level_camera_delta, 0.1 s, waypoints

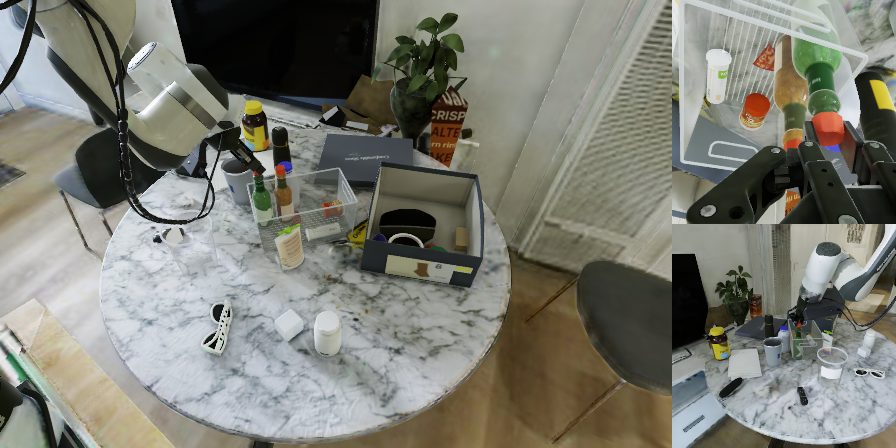R -182 542 750, 41 87 29, -58 0 82, 24. Camera 731, 1 70 72, 100 -2 0

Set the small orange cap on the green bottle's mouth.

R501501501499499501477
